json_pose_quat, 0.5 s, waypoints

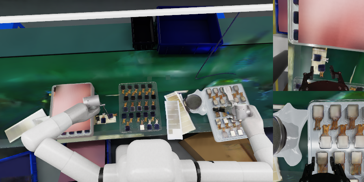R 369 -530 88, 36 3 -93, 7 -100 0, 42. L 362 294 122, -1 9 -100, 98 19 0, 46. Camera 48 57 1271, 38 -2 -93, -5 -100 0
{"right": {"position": [0.369, -0.530, 0.088], "rotation": [0.008, -0.983, -0.037, -0.182], "gripper": 0.042}, "left": {"position": [0.362, 0.294, 0.122], "rotation": [0.034, -0.637, -0.770, -0.029], "gripper": 0.046}}

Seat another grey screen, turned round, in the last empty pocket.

{"right": {"position": [0.369, -0.530, 0.069], "rotation": [0.010, -0.983, -0.040, -0.178]}, "left": {"position": [0.362, 0.294, 0.121], "rotation": [0.034, -0.636, -0.770, -0.029]}}
